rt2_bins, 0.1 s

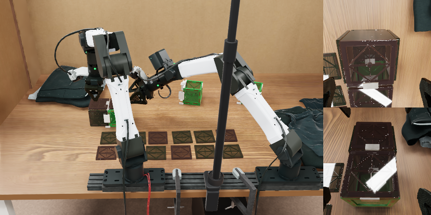R 365 280 123, 1 86 -52, 100 -1 1, 91. L 367 410 140, 10 5 -99, 99 -1 10, 91. Camera -862 171 862, 84 -1 -54, -1 -100 0

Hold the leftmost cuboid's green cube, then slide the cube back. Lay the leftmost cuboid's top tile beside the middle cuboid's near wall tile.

0 128 128 128 128 128 128 1 128 128 128 128 128 128 0
